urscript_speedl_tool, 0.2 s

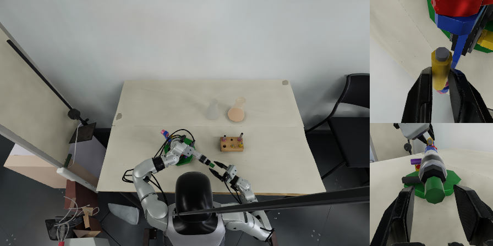R 116 954 343, -80 -4 59, 59 6 80, 40. L -69 923 478, -13 76 64, -55 48 -68, 15. Camera 1053, -2 85 53, 100 3 0

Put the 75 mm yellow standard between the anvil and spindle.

speedl(in_tool([0.000, 0.000, 0.000, 0.00, 0.00, 0.00]), a=5) # right
rq_move(133) # right
speedl(in_tool([0.003, 0.002, -0.002, -0.01, 0.01, 0.01]), a=5) # left
rq_move(255) # left
